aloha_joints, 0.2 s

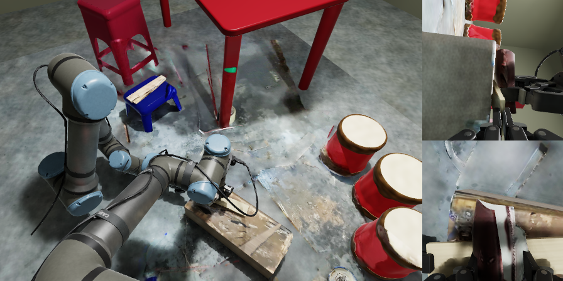R joints -47 -103 -107 -64 91 8, 472 -45 122, -2 -2 -100, 57 -82 0, 51. L joints -73 -117 -153 -64 -19 -302, 413 26 105, 57 -81 15, 2 20 98, 6. Camera 260 -400 1034, 29 51 -81, 87 -49 0
[-1.282, -2.044, -2.669, -1.119, -0.328, -5.268, 0.07, -0.826, -1.791, -1.860, -1.114, 1.593, 0.141, 0.58]

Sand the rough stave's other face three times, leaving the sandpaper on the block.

[-1.282, -2.044, -2.669, -1.118, -0.328, -5.268, 0.00, -0.805, -1.791, -1.863, -1.110, 1.595, 0.161, 0.13]
